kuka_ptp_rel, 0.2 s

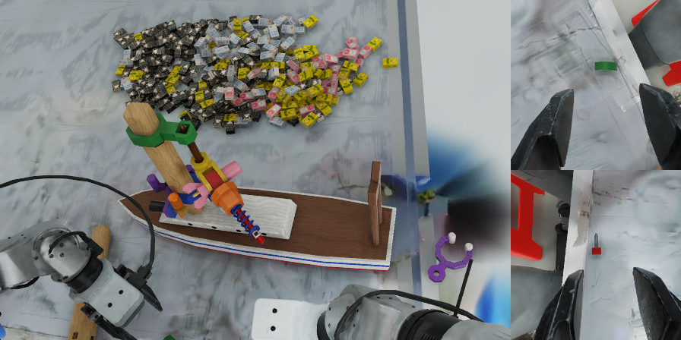R joints -34 -52 75 -2 17 13 27, 170 -84 48, 0 53 -85, 100 2 1, 34. L joints -38 54 -64 24 3 -23 -60, 191 136 45, -24 -42 -87, -87 49 0, 45. Camera 0 -198 717, 53 25 -81, 14 -97 -21

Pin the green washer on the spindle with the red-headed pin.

R: PTP_REL {A1 -0.22, A2 0.96, A3 0.60, A4 0.62, A5 -0.85, A6 0.48, A7 -0.12}
R: GRIP(35.3)
L: PTP_REL {A1 0.07, A2 -0.19, A3 -0.11, A4 0.81, A5 0.27, A6 -0.69, A7 0.22}
L: GRIP(46.4)
